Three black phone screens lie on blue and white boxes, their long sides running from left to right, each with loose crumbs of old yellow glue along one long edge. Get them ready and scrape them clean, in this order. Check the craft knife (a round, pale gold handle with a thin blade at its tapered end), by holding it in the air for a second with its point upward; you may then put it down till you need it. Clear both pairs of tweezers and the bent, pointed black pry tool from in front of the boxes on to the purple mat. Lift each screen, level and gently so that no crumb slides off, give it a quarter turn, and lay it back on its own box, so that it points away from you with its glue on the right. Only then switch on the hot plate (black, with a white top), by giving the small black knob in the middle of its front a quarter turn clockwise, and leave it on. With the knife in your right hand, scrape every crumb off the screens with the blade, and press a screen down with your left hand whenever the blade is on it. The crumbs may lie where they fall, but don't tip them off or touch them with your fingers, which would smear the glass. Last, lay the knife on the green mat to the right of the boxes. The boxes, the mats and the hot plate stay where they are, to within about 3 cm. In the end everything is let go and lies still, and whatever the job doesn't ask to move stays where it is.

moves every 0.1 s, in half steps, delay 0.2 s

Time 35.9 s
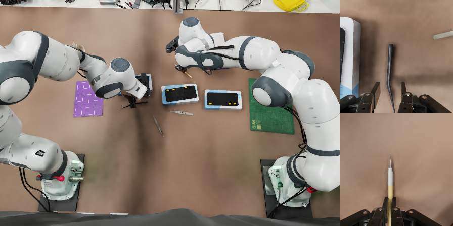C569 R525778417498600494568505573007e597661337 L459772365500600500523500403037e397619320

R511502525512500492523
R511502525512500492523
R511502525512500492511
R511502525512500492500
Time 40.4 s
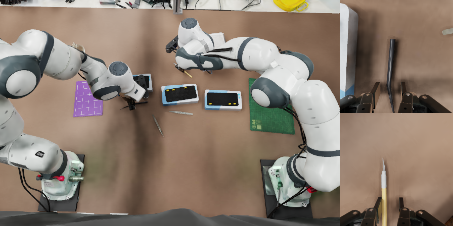C569 R527779420501600500568499573030e596662336 L456778365501600501526501403037e398622325

L500500500
L500500500500500500507
L500500500500500500507
L500500500500500500507
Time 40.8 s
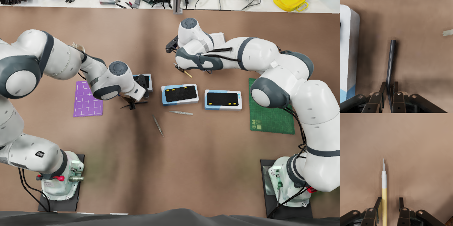C569 R527779420501600500568499573030e596662336 L457778366501600501526501403015e398621324

hold
hold
L500500500500500500515
L500500500500500500515
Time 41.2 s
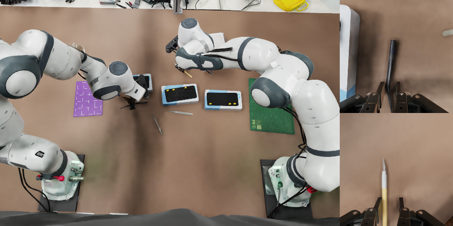C569 R527779420501600500568499573030e596662336 L457778366501600501526501403022e398621324

L500500500500500500514
hold
hold
hold
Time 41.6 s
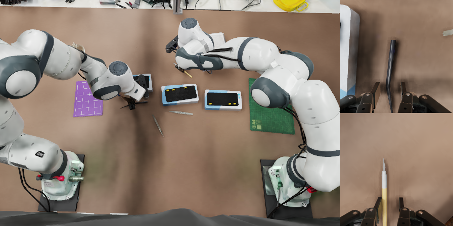C569 R527779420501600500568499573030e596662336 L457778366501600501526501403037e398621324

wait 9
L500490500
L500480500
L500472500
L499466498
L494468500
L492472499
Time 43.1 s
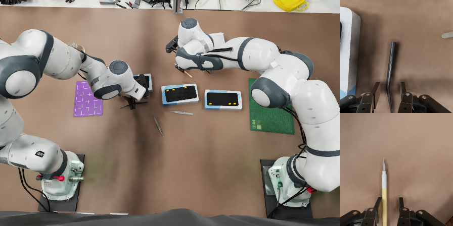C569 R526779420501600500568499573030e596662336 L457777366502600500527500404037e398621324

L489476499
L489480496
L489482496
L489484496
